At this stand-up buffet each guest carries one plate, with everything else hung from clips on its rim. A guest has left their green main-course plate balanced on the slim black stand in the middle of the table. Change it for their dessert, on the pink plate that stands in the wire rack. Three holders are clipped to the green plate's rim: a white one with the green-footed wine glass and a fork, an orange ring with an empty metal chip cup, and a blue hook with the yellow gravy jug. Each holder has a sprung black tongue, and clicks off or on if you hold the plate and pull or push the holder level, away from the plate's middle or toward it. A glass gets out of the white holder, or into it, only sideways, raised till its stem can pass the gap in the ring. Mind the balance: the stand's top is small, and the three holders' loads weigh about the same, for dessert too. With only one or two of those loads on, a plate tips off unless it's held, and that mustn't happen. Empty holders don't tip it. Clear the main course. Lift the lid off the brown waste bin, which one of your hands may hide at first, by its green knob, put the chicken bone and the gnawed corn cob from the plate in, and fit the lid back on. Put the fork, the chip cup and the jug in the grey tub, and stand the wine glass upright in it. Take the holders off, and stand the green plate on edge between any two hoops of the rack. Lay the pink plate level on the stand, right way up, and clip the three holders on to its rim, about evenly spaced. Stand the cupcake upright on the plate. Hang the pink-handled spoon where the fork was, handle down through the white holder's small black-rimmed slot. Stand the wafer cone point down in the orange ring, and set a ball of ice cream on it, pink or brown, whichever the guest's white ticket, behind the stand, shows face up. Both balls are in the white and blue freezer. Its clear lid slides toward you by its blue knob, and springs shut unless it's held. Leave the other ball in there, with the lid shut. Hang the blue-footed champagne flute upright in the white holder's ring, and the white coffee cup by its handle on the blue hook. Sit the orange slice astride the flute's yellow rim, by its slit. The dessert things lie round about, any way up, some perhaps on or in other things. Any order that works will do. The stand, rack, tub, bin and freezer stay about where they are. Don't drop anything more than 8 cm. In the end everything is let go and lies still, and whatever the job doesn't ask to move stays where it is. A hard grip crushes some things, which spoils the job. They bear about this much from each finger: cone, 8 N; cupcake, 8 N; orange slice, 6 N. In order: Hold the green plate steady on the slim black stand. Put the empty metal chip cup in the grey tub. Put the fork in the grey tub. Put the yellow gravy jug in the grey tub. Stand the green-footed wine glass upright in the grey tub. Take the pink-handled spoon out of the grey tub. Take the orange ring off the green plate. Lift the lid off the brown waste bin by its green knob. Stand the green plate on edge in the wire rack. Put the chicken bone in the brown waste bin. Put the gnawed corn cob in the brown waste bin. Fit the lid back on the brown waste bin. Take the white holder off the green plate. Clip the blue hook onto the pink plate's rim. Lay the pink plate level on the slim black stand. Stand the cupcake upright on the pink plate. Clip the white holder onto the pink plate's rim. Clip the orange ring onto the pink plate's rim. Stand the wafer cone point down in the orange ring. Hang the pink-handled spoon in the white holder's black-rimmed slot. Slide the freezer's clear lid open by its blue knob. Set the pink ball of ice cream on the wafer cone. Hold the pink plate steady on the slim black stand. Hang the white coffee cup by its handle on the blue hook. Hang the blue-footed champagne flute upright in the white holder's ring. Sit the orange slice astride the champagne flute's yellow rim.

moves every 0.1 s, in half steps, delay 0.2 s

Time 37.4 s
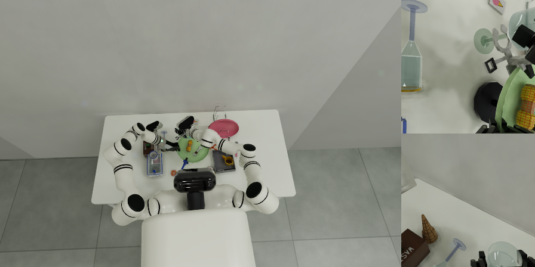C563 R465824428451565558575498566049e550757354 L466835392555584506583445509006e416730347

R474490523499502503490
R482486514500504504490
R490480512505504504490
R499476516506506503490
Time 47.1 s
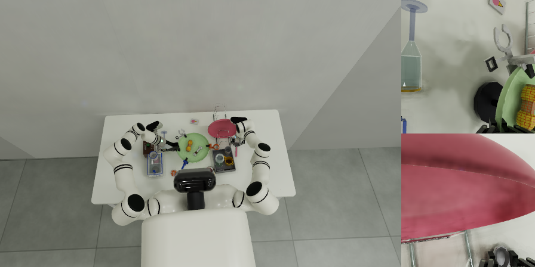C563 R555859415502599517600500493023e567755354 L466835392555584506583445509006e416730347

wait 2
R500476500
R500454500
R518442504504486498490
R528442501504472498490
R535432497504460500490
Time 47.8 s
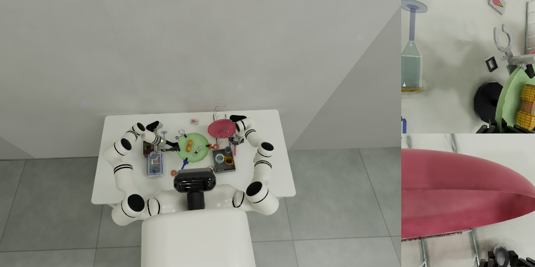C563 R552851415499598518600501497023e573752354 L466835392555584506583445509006e416730347

R533422498504450503490
R530420493503446501490
R523424488504448500490
R499436473502448499490
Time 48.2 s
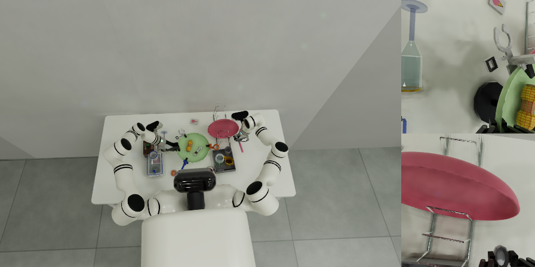C563 R557837413491598518594502535023e585745351 L466835392555584506583445509006e416730347

R487448462500448496490
R457464444497450495490
R442476433496454493490
R429488426495454491490
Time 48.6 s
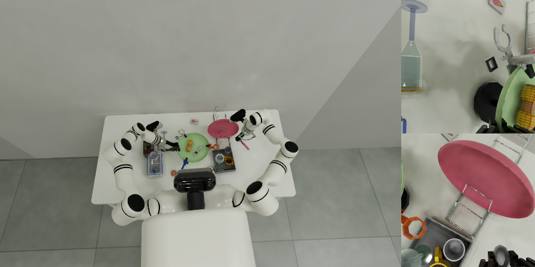C563 R552826406486598514573501568023e590739350 L466835392555584506583445509006e416730347

R428494427496458488490
R425498427496458488490
R420498427497458490490
R422500426497458490490
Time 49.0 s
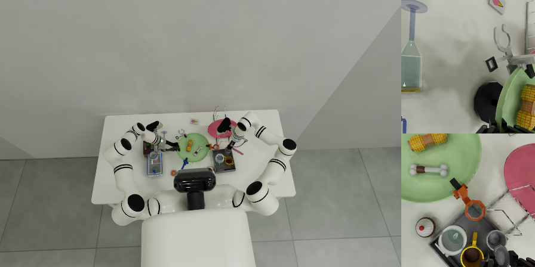C563 R536824390489599507548500588023e586737353 L466835392555584506583445509006e416730347

R420502427495456491490e437492531
R421514428496458493490e435500527
R420524429498460496490
R424542429498460501490
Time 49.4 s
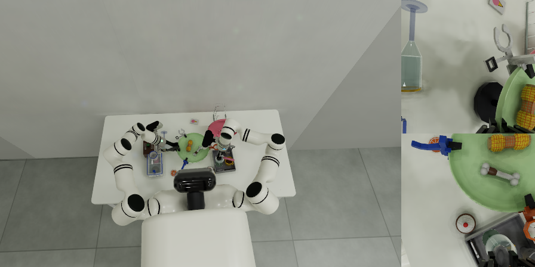C563 R520825375494600501520500598023e575738358 L466835392555584506583445509006e416730347

R426554433498462505490
R432564436499464507490
R434568440500466509490
R441568445500470509490
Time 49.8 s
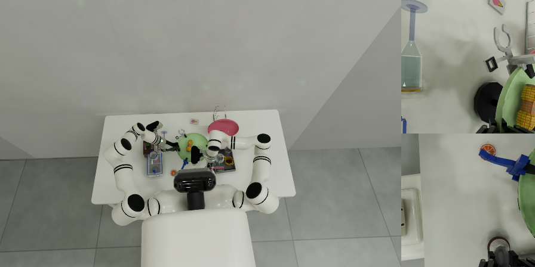C563 R504836361491600498492501600023e564745359 L466835392555584506583445509006e416730347

R445564448498470508490
R457552457498474508490
R464542467499480507490
R480532479499488503490e481512494
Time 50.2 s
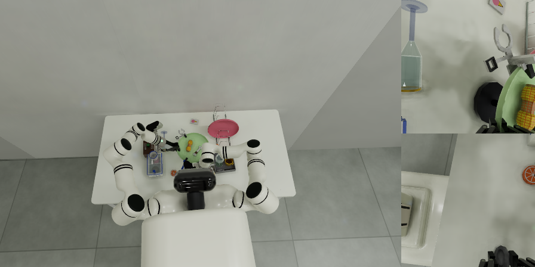C563 R493848351485599495471501596023e557753357 L466835392555584506583445509006e416730347

R488524486501492502490e485506497
R494524497
R497528499
R503528501
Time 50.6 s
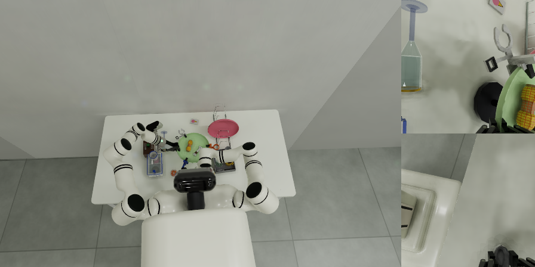C563 R490854348484598494464500593023e554756355 L466835392555584506583445509006e416730347

R504524498
R503514501
R503504501
hold
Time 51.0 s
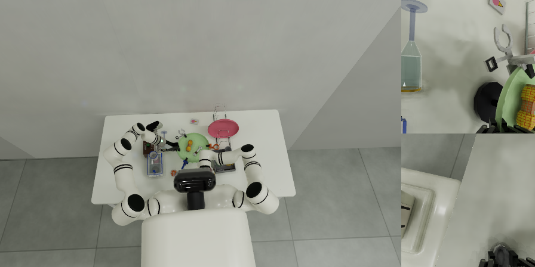C563 R490858348484598494464500593023e553758354 L466835392555584506583445509006e416730347

hold
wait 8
R500500500500500500514
R500500500500500500511
R500500500500500500509
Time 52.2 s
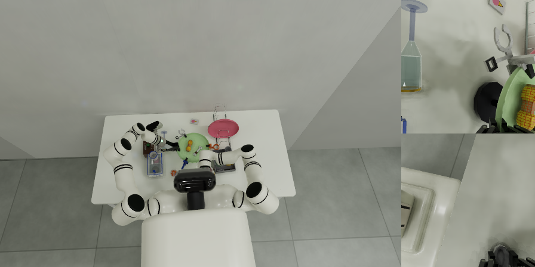C563 R490858348484599494464499593024e553758354 L466835392555584506583445509006e416730347

hold
hold
hold
R503478501
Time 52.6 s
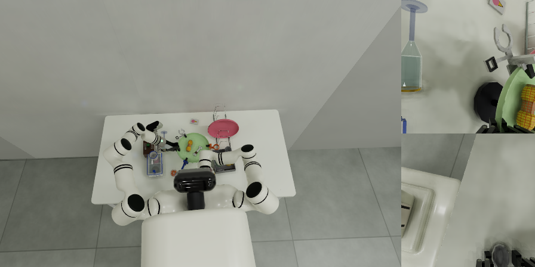C563 R490858348484599494464499593033e554757354 L466835392555584506583445509006e416730347

R506456503
R507446510
R513448511
R517450518498502501500
R520452525498504501500
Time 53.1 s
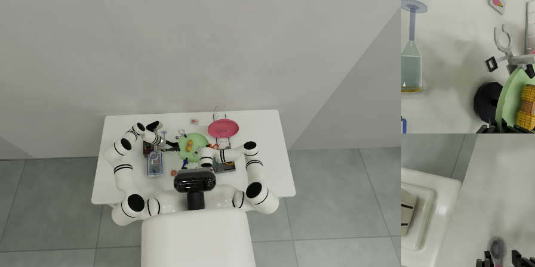C563 R492849348484599494464500593033e557753356 L466835392555584506583445509006e416730347

R534438543499508503500
R544422554497510504500
R553418569499514503500
R549420571500516504500
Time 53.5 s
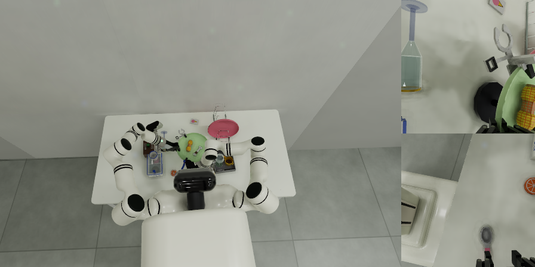C563 R498836356481598493468501595033e565745359 L466835392555584506583445509006e416730347

R546424575498518505500
R546426578498518505500e547442495
R545428580501520506500e539446493
R541426582502520508500
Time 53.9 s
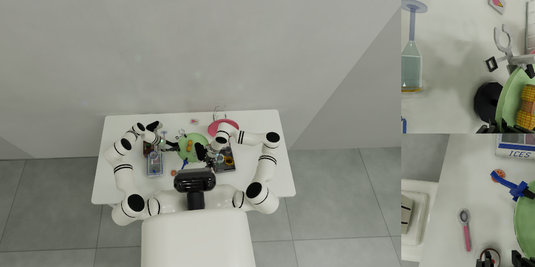C563 R507820370477597494478501598033e576735358 L466835392555584506583445509006e416730347

R543428581499518507500
R542430580499518507500
R539428579500516509500
R539428579501514511500
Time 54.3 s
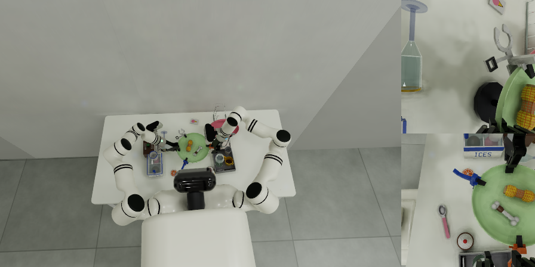C563 R516805387472596498491500600033e581726357 L466835392555584506583445509006e416730347

R523458547501510506500
R504486512
R495498498
R496498500
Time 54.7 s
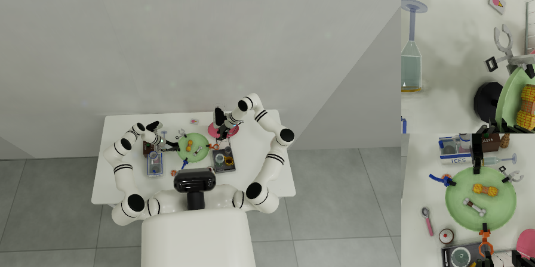C563 R522797397468595500498499600033e582723357 L466835392555584506583445509006e416730347

R497498499
R496498497
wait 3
R491524500
R482548500
R480564497
R478562496500498500500
R479562495
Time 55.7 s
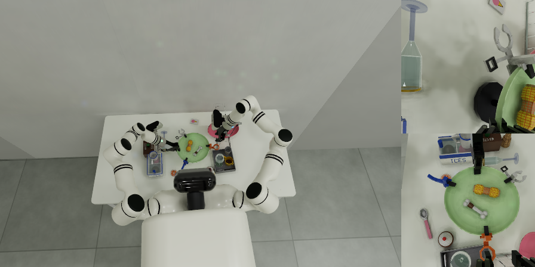C563 R519804397467595500497499600033e581726357 L466835392555584506583445509006e416730347

R480562497
R481558499499498498500
R483552498
R483544498
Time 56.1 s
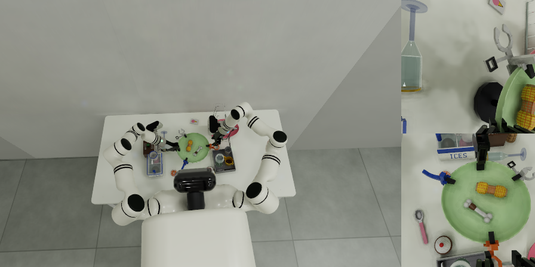C563 R515816397468595500496499600033e577733358 L466835392555584506583445509006e416730347

R486540499
R491536500
R493530499
R497518499
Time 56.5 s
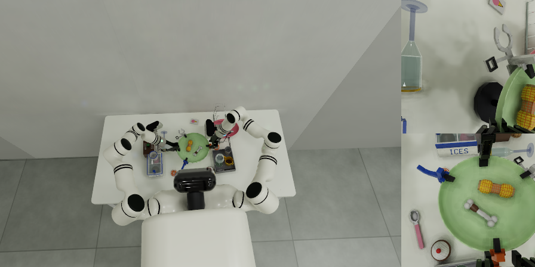C563 R511824396468595500496499600033e574737359 L466835392555584506583445509006e416730347

R500508500
R503504501500500500467
R503502501500500500467
R503502501500502500480
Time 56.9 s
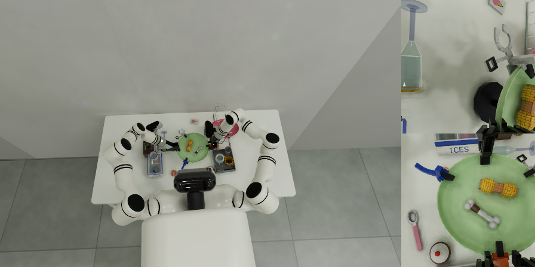C563 R511826396468595499495499600021e573739359 L466835392555584506583445509006e416730347

R503502501500502500489
R502502499500500500489
R503500501500500500489
hold
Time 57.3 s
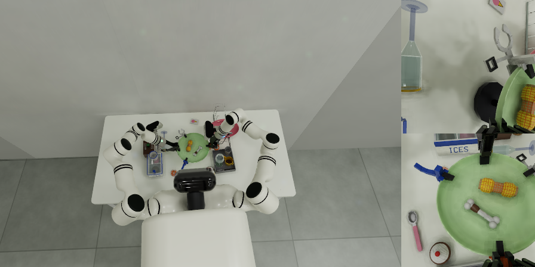C563 R511826396468595499496499600011e573739359 L466835392555584506583445509006e416730347

hold
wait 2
R514500501
R528500501
R537502501
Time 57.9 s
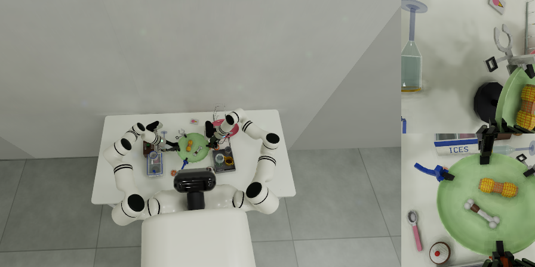C563 R511826396467594499496499600011e574739358 L466834392555583506583445509006e416730347

R541502501
R522496499
R512492496
R502488492501502502490
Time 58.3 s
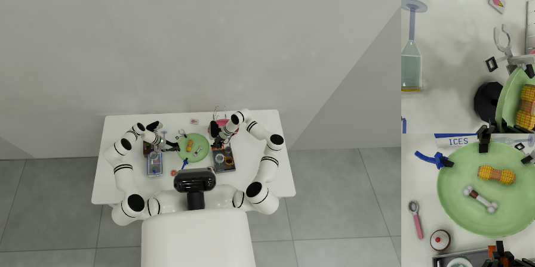C563 R519826397468595499496499600011e578738357 L466835392555584505583445509006e416730347

R500486491
R489462474504508500490
R479440457506516499490
R468446444506508499490
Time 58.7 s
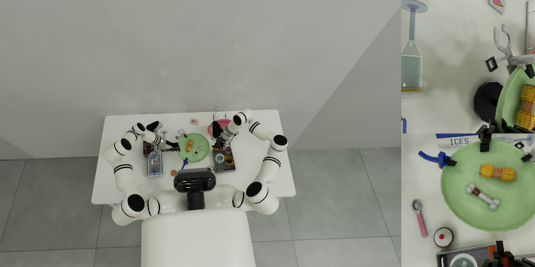C563 R519822393468595501502499600011e582736356 L466835392555584505583445509006e416730347

R464462440505504497490
R442484429
R428502425503492501490
R418518419501486502490
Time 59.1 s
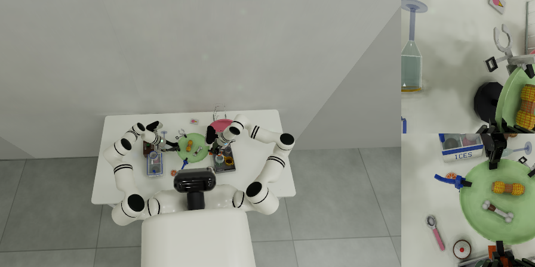C563 R511814380470595506509497600011e583731356 L466835392555584505583445509006e416730347

R415524421499484503490
R414526419497484504490
R413526417497484504490
R415528416497484504490e418522516
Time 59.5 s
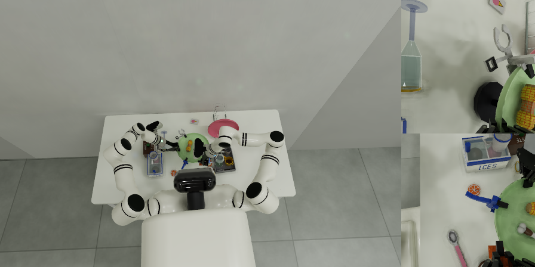C563 R496819365469595503502497600011e573734359 L466835392555584506583445509006e416730347

R415532416497484504490e413522510
R415542425499486503490
R417554433497488504490
R427570448497490504490
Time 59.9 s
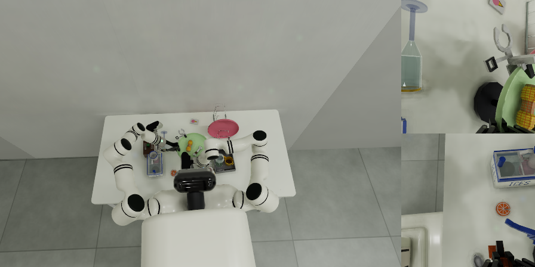C563 R480827350468595500494498600011e558741361 L466835392555584506583445509006e416730347

R436584464497494504490
R453572475
R466556479
R479542486
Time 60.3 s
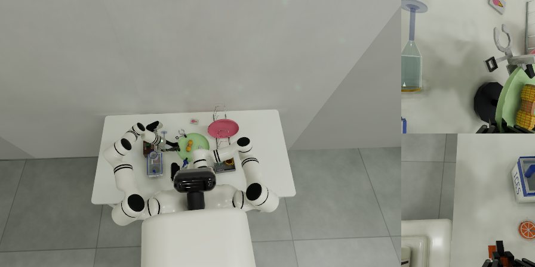C563 R468842344467594498490499600011e546750357 L466835392555584506583445509006e416730347

R490534489
R494526492
R496520493
R496510493e496494502
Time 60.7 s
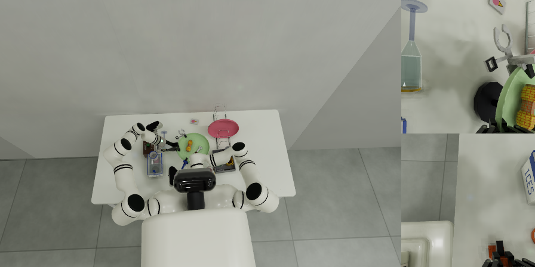C563 R466850343467594497490499599011e543755355 L466835392555584506583445509006e416730347

R497504495e496490505
R495498498
hold
hold
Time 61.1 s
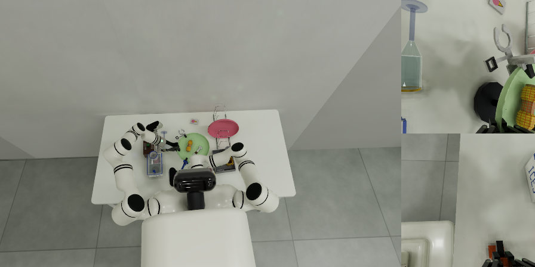C563 R466851343466594497490499599011e543755355 L466835392555584506583445509006e416730347

hold
R499498498498500501514 L500500500500500500514
R499500498498500501510 L500500500500500500513
R500500500500500500507 L500500500500500500510
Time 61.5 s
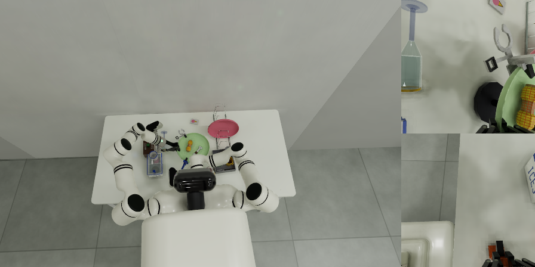C563 R465851342466594497490500599013e542755355 L466834392555584506583445509008e416730347

hold
hold
hold
hold
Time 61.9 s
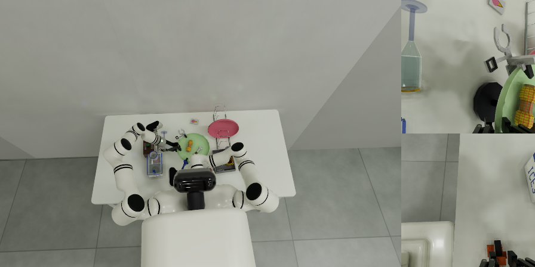C563 R465851342466594497490500599021e543754355 L466834392555583506583445509018e415728347

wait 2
R505482502 L488484499
R513462502 L478468498
R516454509 L472458499
R523454513500504500500 L471458497
R522464516498508501500 L471470497500502504500
R522474520496510502500 L472482499502502508500
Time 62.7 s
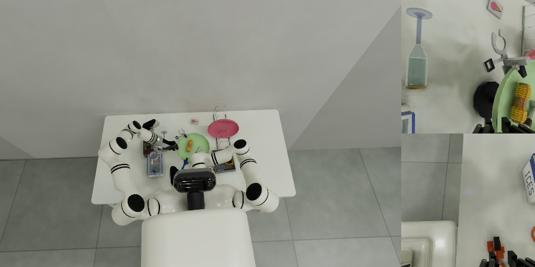C563 R468843342466594496490500599021e547751357 L460827392555584506583445509018e412723346

R537470532490522503500 L455488501504504516507
R551464545485534506500 L431490507505504527507
R566460565482542505500 L411488511507506535500
R573458570480546506500 L400488512509508538500
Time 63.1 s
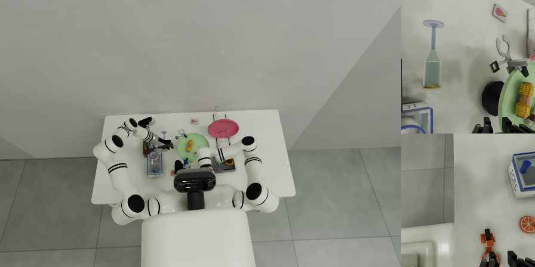C563 R475836347463593495504507600021e557747359 L450825392544589507589455507024e411716345

R573458574482546505500 L394488513510508540509
R576460575481544503500e581460486 L396488512508510541509
R573460579480542504500e570460483 L396486512508510541505
R573460582481544503500 L397486511508508541500
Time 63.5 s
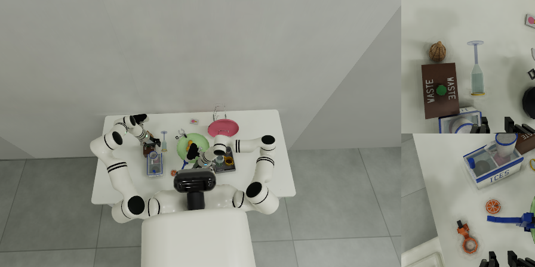C563 R489827360457590494533522592021e575741357 L429823395518598510598482499032e414707345

R571462578481542503500 L439492505505504522500
R572464575481540503500 L485496501501504506500
R572464577480544504500
R572464575478544505500
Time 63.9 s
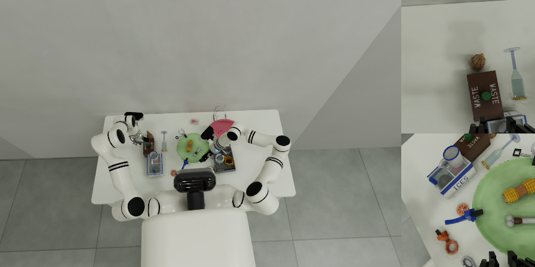C563 R503819376453588494557535575021e585736354 L415821396501599514600500495033e417702345

R569464574477548508500
R566466574478550509500
R563468573478552509500
R560470570478552509500
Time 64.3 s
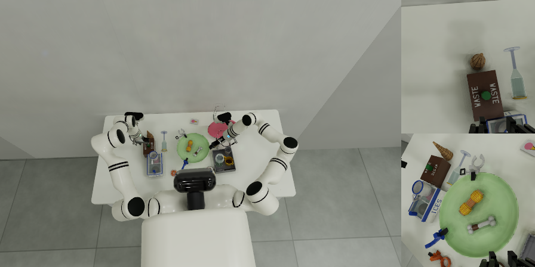C563 R516812392447585497575548546021e590733351 L416821396501599514600500495033e417702345

R534482539489528506500
R510492511498508501500
R497496499
R502498504
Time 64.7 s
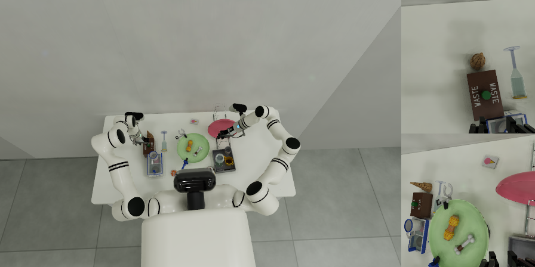C563 R524808400444583501581554523021e591733351 L416821396501599514600500495033e417702345

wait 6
R485522501 L502520508509500500500
R471542502 L502540517517500498500
R463556495 L502550512517500498500
R461554498 L501548515518500500500
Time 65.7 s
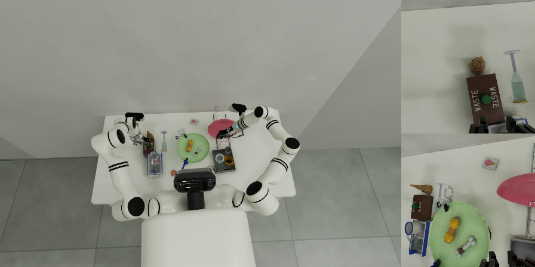C563 R522812401444583503581554523021e589735351 L416824398501598520600500495033e417704345

R460554496 L503548514518500500500
R460554496 L500550513519500497500
R464550496 L501546511510500497500
R466544495 L502540508
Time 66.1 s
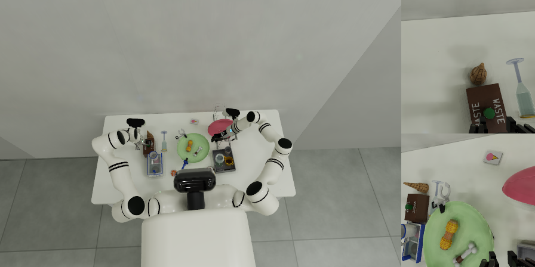C563 R514823401444583503581554522021e584741353 L416834402502594533600500494033e415710346

R470538495 L504534512
R473536496 L501534506
R478530496 L503530505
R479524495 L503526505
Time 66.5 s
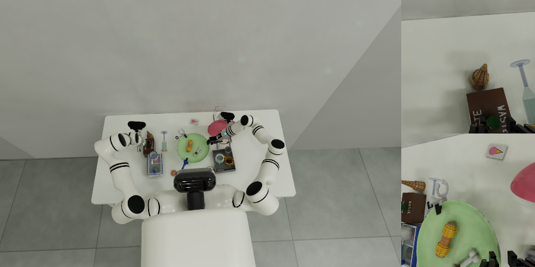C563 R509831402444583503581555522021e579746354 L416841405502594534600500494033e414717347

R487514498500498500493 L503516501
R495506498500498500493 L501506497
R499502498500498500495
R496500497
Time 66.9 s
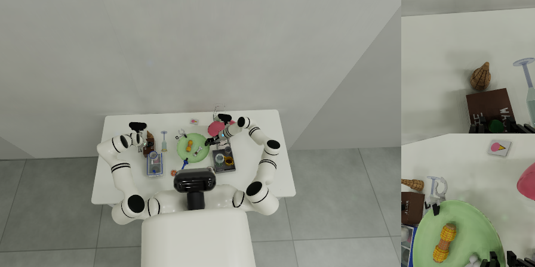C563 R507834402444583502581555523015e576748355 L416844405502594534600500494033e414721347

R495500496
R495498496
L499502498500498500467
L499500498500498500467
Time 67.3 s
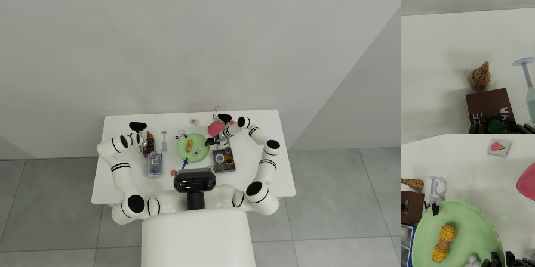C563 R506834401443582502580555523014e576748355 L416844405502594534600500494033e415721347

L502500499500500500481
L502500499500500500482
L500500500500500500482
L500500500500500500482
